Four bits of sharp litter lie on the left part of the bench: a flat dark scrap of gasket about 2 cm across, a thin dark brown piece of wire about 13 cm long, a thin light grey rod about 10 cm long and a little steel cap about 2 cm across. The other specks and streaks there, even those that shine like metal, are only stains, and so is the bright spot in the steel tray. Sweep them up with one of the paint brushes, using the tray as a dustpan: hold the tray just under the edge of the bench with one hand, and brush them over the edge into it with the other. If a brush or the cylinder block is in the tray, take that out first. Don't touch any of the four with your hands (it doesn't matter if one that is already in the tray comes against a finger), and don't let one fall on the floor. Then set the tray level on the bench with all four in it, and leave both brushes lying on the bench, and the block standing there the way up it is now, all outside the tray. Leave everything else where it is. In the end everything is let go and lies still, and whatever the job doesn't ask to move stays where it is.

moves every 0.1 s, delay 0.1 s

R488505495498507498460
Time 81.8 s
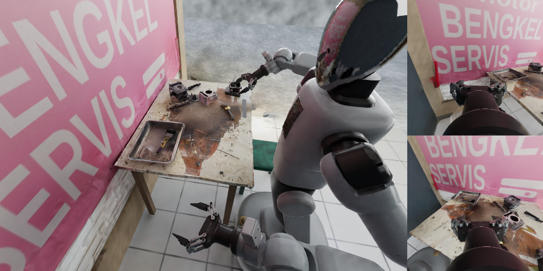C543 R540643493418556485482500598101e679610462 L477646311415530544547502588101e627641256

R476511491495513497460
R470512482494513497468e490500515
R469512483494514496487e488487523
R472515483495514495500
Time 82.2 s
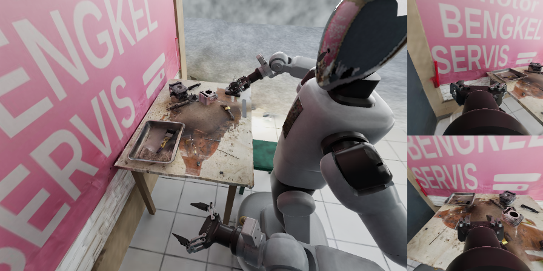C543 R528647491419559499505508600061e675610467 L477646311415530544547502588101e627641256

R472515482495513495500
R471513482494513496500e470488537
R471512483495513496500e463483542
R473514485495514495500
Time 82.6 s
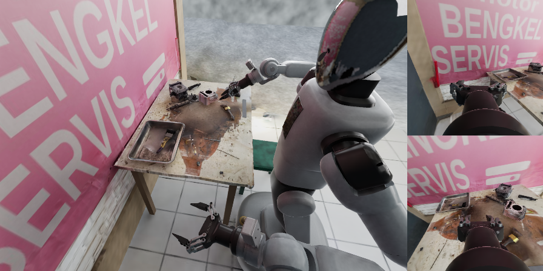C543 R517653486424564512528516595060e663606481 L477646311415530544547502588101e627641256

R472514484495514495500
R471513485495514496500
R470512484494514496500
R471512487494514495500
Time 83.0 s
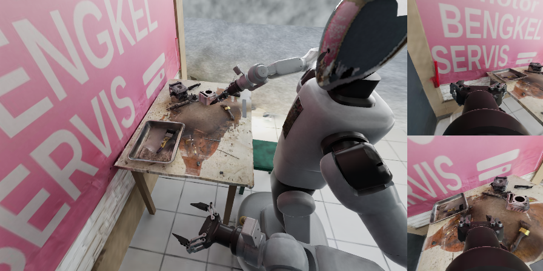C543 R504659479434571523552522583060e635597499 L477646311415530544547502588101e627641256

R470512489495514495500
R470512490496515496500
R470511490496515496500
R471512490495515495500
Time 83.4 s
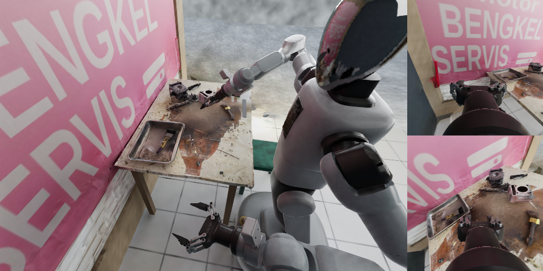C543 R493663474443577530568524569060e608588505 L477646311415530544547502588101e627641256

R470511491495515496500
R469510491496515496500
R470512492495516496500
R468511492495516496500e447505484
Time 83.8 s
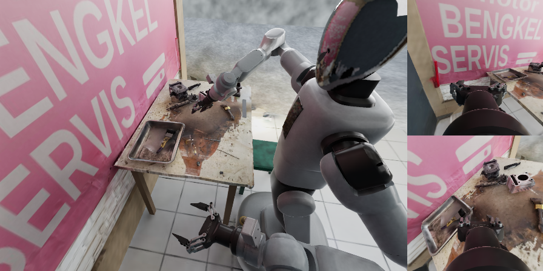C543 R481668469455582535583524550060e581583501 L477646311415530544547502588101e627641256

R469512492495516496500e451511482
R469513490494516496500
R470513491495516496500
R469512492495517496500
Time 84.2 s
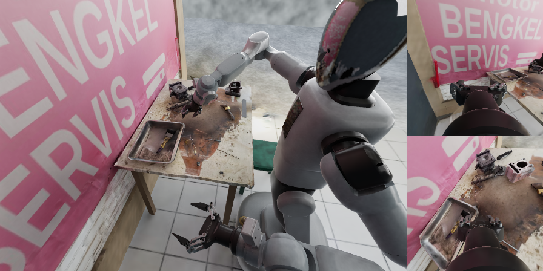C543 R469673465469588537594522528060e561587493 L477646311415530544547502588101e627641256

R470513492495517496500e463525476
R470513493495517497500e467531476
R472517490493517496500
R483510495496510497500
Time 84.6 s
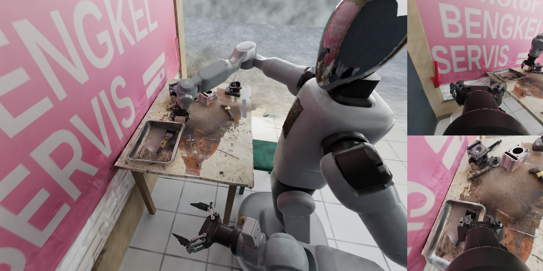C543 R458679460483592535598517504060e547594483 L477646311415530544547502588101e627641256

R484507498497509498500
R484509496497510498500e483519480
R482509493497510498500e482522478
R491508496497507498500
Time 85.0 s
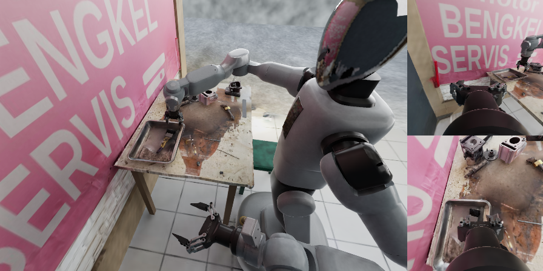C543 R451682458489594533599514492060e539599476 L477646311415530544547502588101e627641256

R492505499498505499500
R492505498498506498500
R492505496498505498500
R493504498498504499500
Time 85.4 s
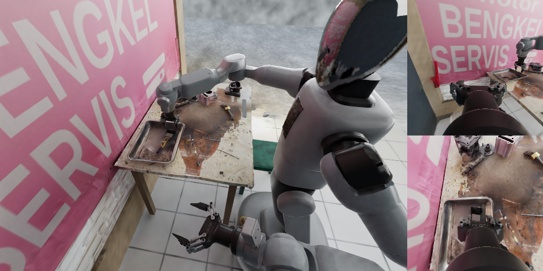C543 R448684456493595531598512484060e535602470 L477646311415530544547502588101e627641256

R495503500499504499500
R495503499499503499500
R496503498499503499500
R496503499499503499500
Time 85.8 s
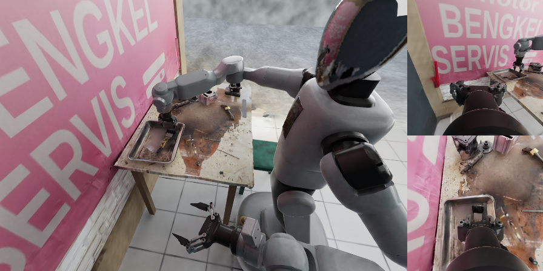C543 R446685456496595530597511480060e532602466 L477646311415530544547502588101e627641256

R496503498499503499500
R498502498
hold
hold
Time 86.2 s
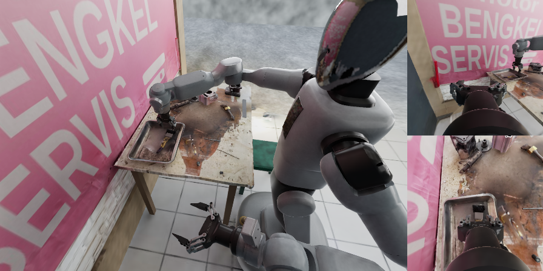C543 R445685456497596529597510477060e531604464 L477646311415530544547502588101e627641256

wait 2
R500511500
R500520500499500501500
R501522501
R501512501e503516500
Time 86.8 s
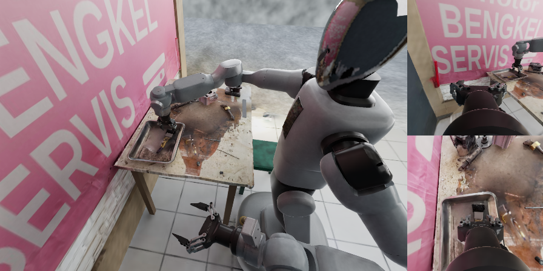C543 R445692455497596528597510477060e531606464 L477646311415530544547502588101e627641256

R499509500e502515498
R500511498
R500511500
R499508501
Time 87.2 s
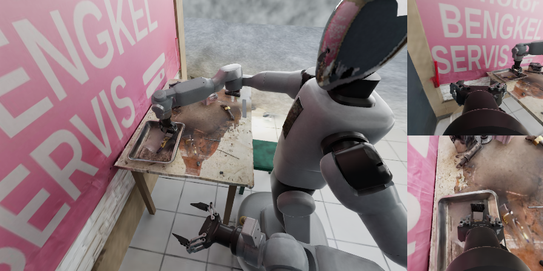C543 R445695455497596528597510477060e532611463 L477646311415530544547502588101e627641256

R499507500500500501500
R499506501
R499505501
R499505501
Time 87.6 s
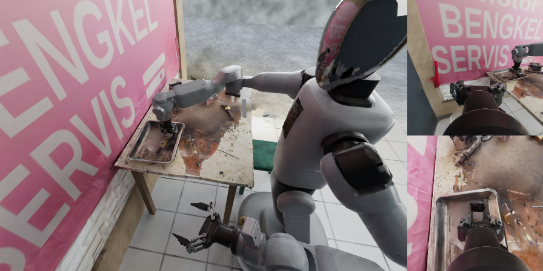C543 R445698455496596528597511477060e532612463 L477646311415530544547502588101e627641256

R499506501
R499504500
hold
hold
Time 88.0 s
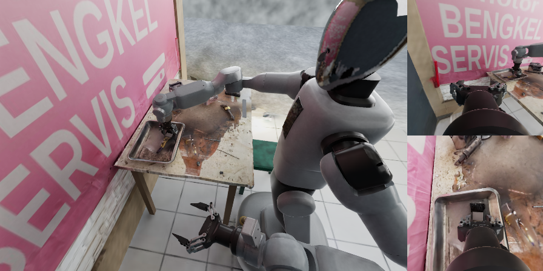C543 R445699456496596528597511477060e532613463 L477646311415530544547502588101e627641256

hold
R500500500499500500460
R500500500499500500460
R500500501500500500460
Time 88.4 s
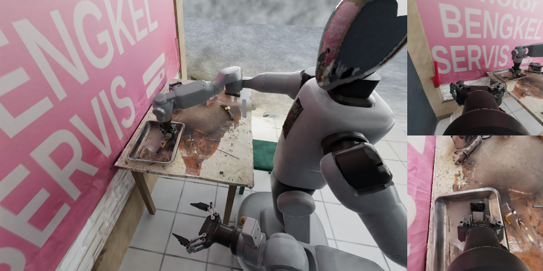C543 R444699455496596527597511477041e532613463 L477646311415530544547502588101e627641256

R500500501500500500460
R500500501500500500460
R500500501500500500460
R500485501
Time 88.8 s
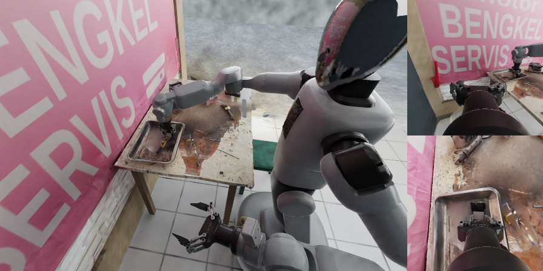C543 R444699455496596527597511477041e532612463 L477646311415530544547502588101e627641256

R500471501
R498461500
R498460498
R499476498
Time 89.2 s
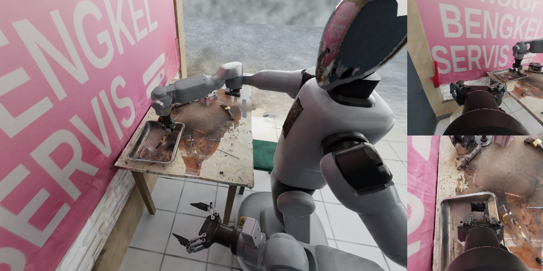C543 R445686456496596527597511477041e532607465 L477646311415530544547502588101e627641256

R498490500
hold
hold
hold
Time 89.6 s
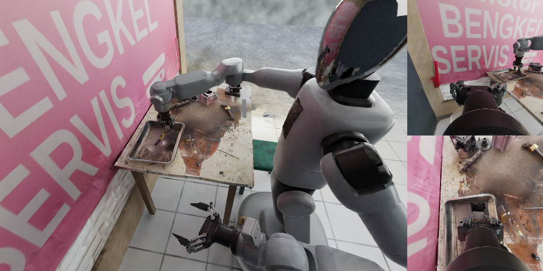C543 R444685456496596528597511477041e533604467 L477646311415530544547502588101e625641256

hold
R507498503500492500490 L492504511501500497460
R512496507500484500490 L484507522503499494460
R514495510500481501490 L482508529503500493460e457495475
R514495507500481501490 L482509530503500493461e454488471
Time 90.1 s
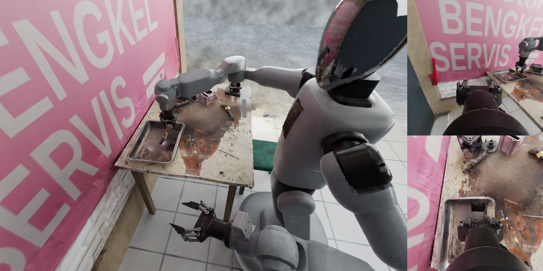C543 R448683459491596527599511494041e538603473 L471648318417534544545495589060e615643252

R515495505500481500490 L482510529502500493473
R514495505500481500490 L482510528502500492485
R514496507499481500490 L482510527502500492500e449490484
R514497508499481500490 L481510527503500493500e448483483
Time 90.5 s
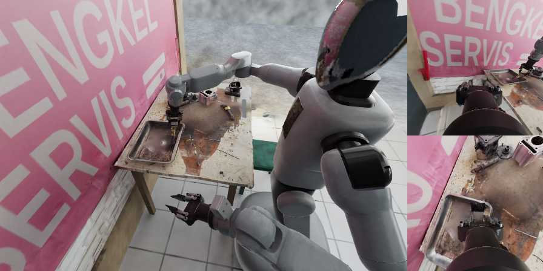C543 R454682462484596523597510522041e548602484 L464651330421541545543486589032e596642246

R514497508500481501490 L482512526502500493500
R515497507500481501490 L482512526502499493500
R516499508500481500490 L482510527503499492500e454502505
R515500508500481500490 L482510528503500492500e454501507
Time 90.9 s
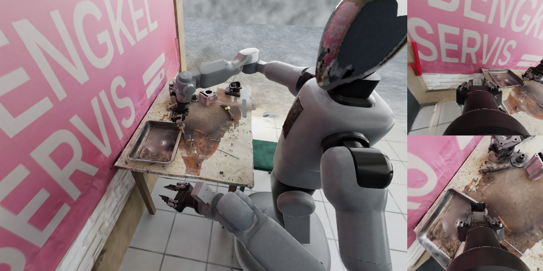C543 R460681466478596517587511548041e558601492 L456655341425547546540478589032e576643246

R515500508500481500490 L480512525502500493500
R515500508500481500490 L481512527503499492500
R515499509500481501490 L481511527503499492500e462509520
R515499509500482501490e525488512 L480509528503499493500e462500516
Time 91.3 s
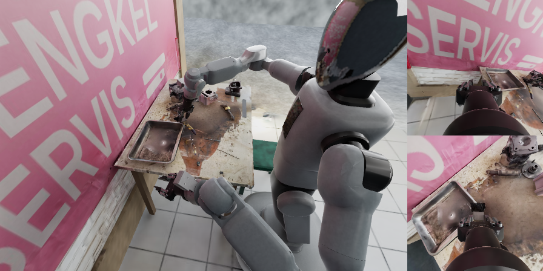C543 R466681470474596511570511571041e568599497 L448659353430553548537470588032e560647254

R516500509500482500490e523487510 L480512525502499493500
R515499510500481500490 L481512527503499492500
R514499510500482500490 L481511527503499492500e468500521
R515500510500482500490 L480510527503499493500e467493517
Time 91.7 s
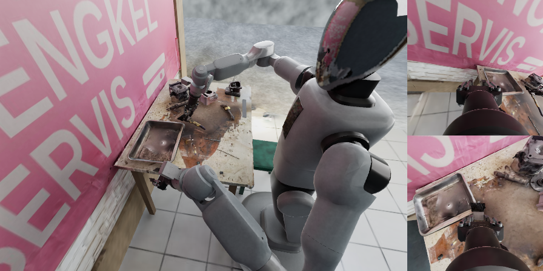C543 R473681474473596503548511587041e577593501 L441662364435559549533463587032e546649263

R514501508500482500490 L480511524502499493500
R515501510500482500490 L481512526503499492500
R517502515501479500490e489404479 L480511527503499492500e471492521
R522501522502478500490e493421479 L480511526503499492500e470486518
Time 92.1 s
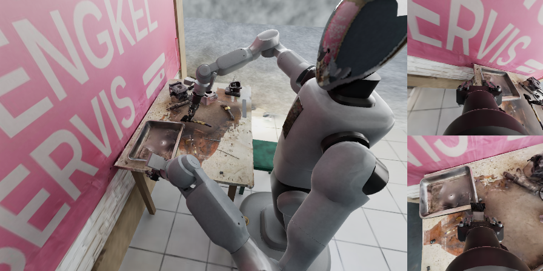C543 R476683473472596494525513596041e579578500 L433666375442563551527456585032e534648273

R526502529503478499490e498443483 L480512524502498493500
R523504527502480499490e503471491 L481514526502498492500
R517507516501482499490 L485517527503499491500e477489521
R514509511500482500490 L487519525503499492500e479486516
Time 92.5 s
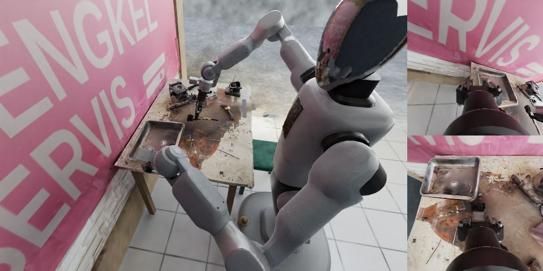C543 R485685481475596488493511599041e577562495 L426670387448567553521449584032e525645282

R510514507499486500490 L492523518502499493500
R508519506500491500490e483492491 L498523517502499493500
R506518504500493500490e479488487 L499519512502499495500e492492506
R505510505501496499490 L500510507e492487497
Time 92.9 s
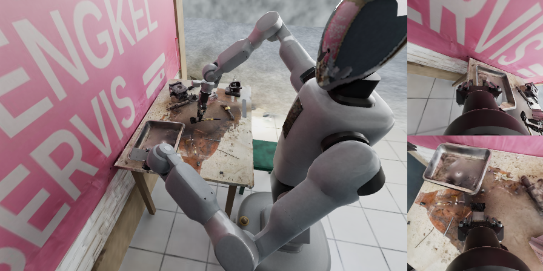C543 R488692483477596483477512597041e575562494 L424679395454569555515445582032e520642287

R501509504 L499509502499500498500
R500510500e485496491 L499510503500499497500
R500510499e483494489 L501510506
R501509501 L502508506501500498500e494490498
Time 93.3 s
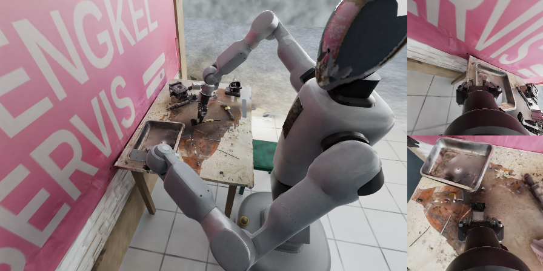C543 R488695484477596483476511596041e570560491 L424682396455570555513444582032e518639287

R501508500 L502507505e493487496
R501506499 L498506500
R499505499e489496492 L499506500500499499500
R498505500e487495491 L500506502500499498500
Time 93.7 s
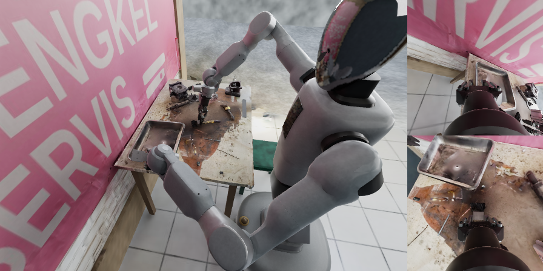C543 R488698483477596483476511596041e567560490 L424684397456571555512443582032e516637287

R501505501 L501505504e495492500
R501504501 L501504503e495490498
hold
L499501498
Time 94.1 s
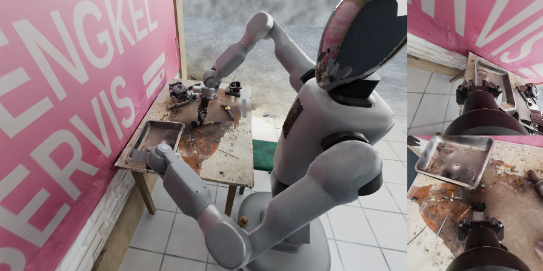C543 R489700484478596484476511596041e564559488 L425686399457571555511443582032e515635287

hold
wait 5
R500500499500500500524 L501504502
R500500500500500500524 L501507504
R500500500499500508521 L501509506
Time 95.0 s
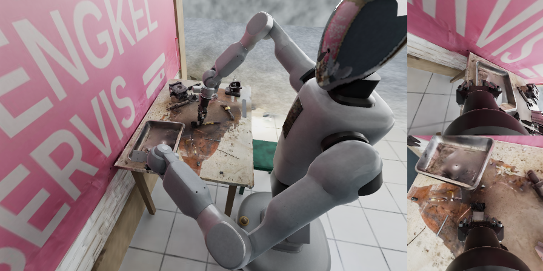C543 R488700484478596483476511596057e567560490 L424686398456571555511443582032e515635287

R500500500498501515507 L503510509
R506502500497502517500 L503510508e497497503
R505501498497502517500 L503510508e496495502
R505501498497502517500 L501508507
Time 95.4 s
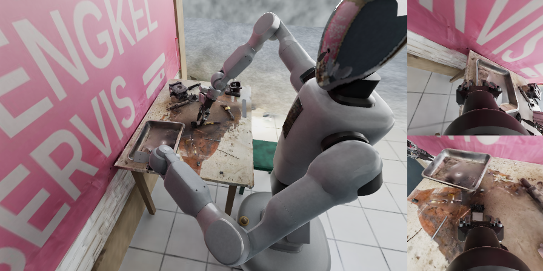C543 R487699484454587481475507597063e578563496 L425690401457571555511443582032e514635289

R504501498498502517500 L501508507
R504502499498502517500 L502508508
R504502498497501517500 L502509507
R505503500497501515500 L503509507
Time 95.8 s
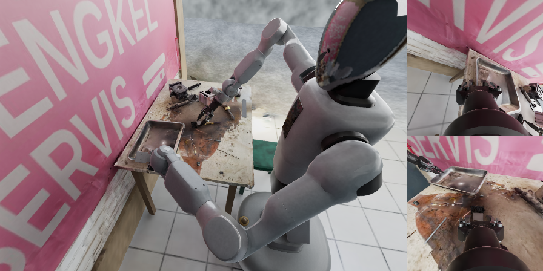C543 R486698484432570480475503597063e589571501 L425693403456571555511443582032e514635291

R506504501498502512500 L503508507
R503503501498502510500 L502507506
R502502499499501505500 L502504504e497496501
R502502501500501505500 L502504504e497496501
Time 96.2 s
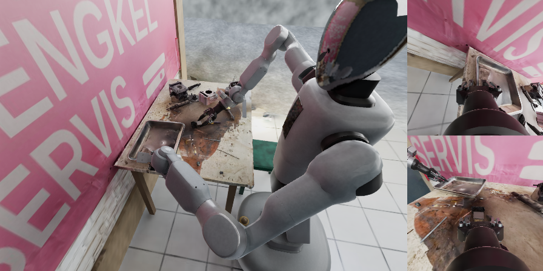C543 R488699484422560480476502597063e594578504 L426696405457571555510443582032e514636292

R500500501499501509500 L501503504
R503503502499501509500e509519504 L501505504
R503504502499501507500e510518503 L502504505
R501501502499501504500 L502503504
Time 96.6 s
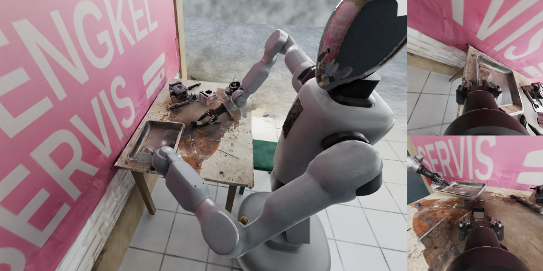C543 R488698483415549479476501597063e596582505 L425697406457571555511443582032e513635293

R501502502 L501502502
L501501502
L502501503
L502501503
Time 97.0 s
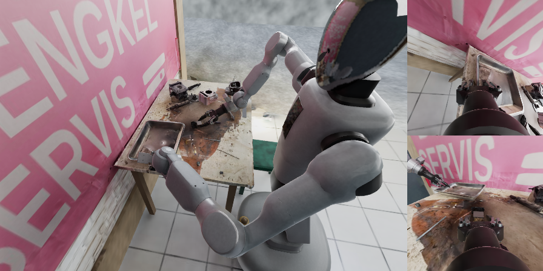C543 R488699484415548479477501597063e597584505 L425697406456571555511443582032e513635293

L502501502
hold
hold
hold
R500500500500500500460 L500500500501500500468
